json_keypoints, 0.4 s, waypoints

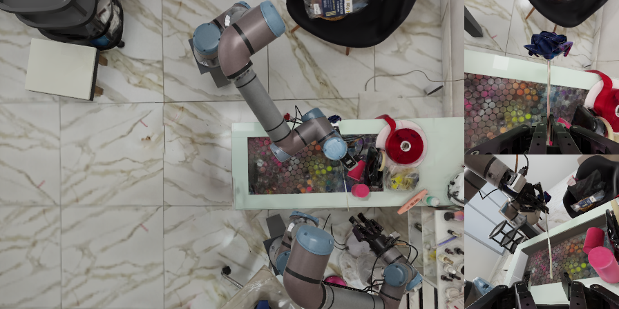R 307 -392 206, -28 82 -49, 77 -12 -63, 49. L 343 -105 181, 23 -5 -97, 95 -18 23, 5. Camera 0 10 1981, -4 0 -100, 94 -35 -4
{"right": {"points": [339.9, -491.2, 265.2, 280.3, -388.2, 227.5, 333.4, -396.4, 184.2]}, "left": {"points": [315.3, -98.5, 297.7, 354.8, -107.2, 184.0, 330.7, -102.6, 178.1]}}

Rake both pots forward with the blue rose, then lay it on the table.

{"right": {"points": [335.4, -490.3, 254.1, 280.0, -383.3, 221.7, 329.8, -393.0, 176.1]}, "left": {"points": [323.9, -100.5, 297.3, 361.6, -111.1, 183.5, 342.9, -106.2, 178.6]}}
